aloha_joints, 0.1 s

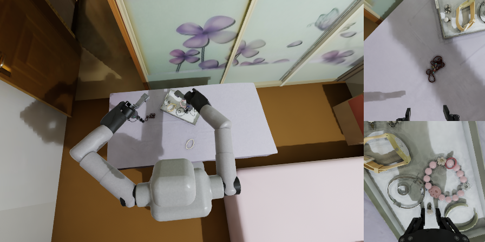R joints 87 6 -130 -41 104 59 14, 551 -111 19, 3 1 -100, 59 -81 1, 21. L joints -102 46 119 -87 -90 63 -3, 493 261 116, 15 2 -99, -65 -75 -11, 69. Camera 44 -22 1285, 32 -2 -95, -9 -100 -1
[-1.775, 0.799, 2.082, -1.518, -1.572, 1.094, -0.060, 0.99, 1.517, 0.110, -2.273, -0.709, 1.811, 1.024, 0.251, 0.30]

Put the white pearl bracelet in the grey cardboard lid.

[-1.775, 0.799, 2.082, -1.518, -1.572, 1.094, -0.060, 1.00, 1.512, 0.106, -2.271, -0.698, 1.815, 1.027, 0.247, 0.33]
